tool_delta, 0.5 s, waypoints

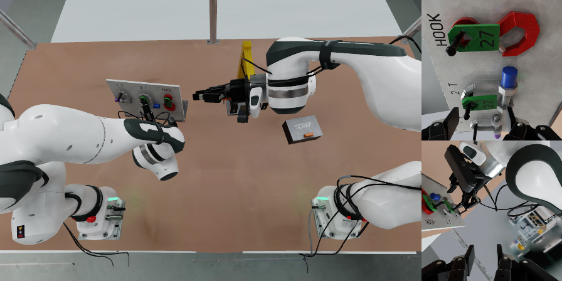R -50 557 376, -97 24 5, -20 -65 -74, 34. L -296 764 446, -39 18 90, -1 98 -20, 66. Camera 935, -1 93 36, 100 1 0

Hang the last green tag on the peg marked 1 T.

R499500500500500501501 L491493480500497500501
